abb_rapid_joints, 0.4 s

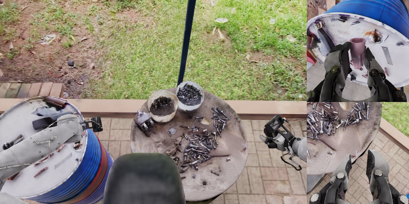R joints 98 -38 -126 -91 -1 -50 -6, 399 -492 192, 54 45 -71, 64 -77 0, 27. L joints -40 -29 44 -112 20 -20 -65, 422 343 101, 26 20 -94, -91 -26 -31, 22. Camera 64 -34 1136, 46 2 -89, 2 -100 -1
T_ROB_R: MoveAbsJ [97.8,-38.2,-126.4,-90.9,-0.8,-50.4,-5.9], vmax, fine, tool0;
T_ROB_R: g_MoveTo 27.0;
T_ROB_L: MoveAbsJ [-40.5,-29.1,43.9,-112.0,20.3,-20.4,-65.1], vmax, fine, tool0;
T_ROB_L: g_MoveTo 21.5;

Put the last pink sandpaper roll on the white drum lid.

T_ROB_R: g_MoveTo 27.6;
T_ROB_L: MoveAbsJ [-36.9,-23.5,43.4,-100.7,15.6,-13.3,-69.6], vmax, fine, tool0;
T_ROB_L: g_MoveTo 0.0;
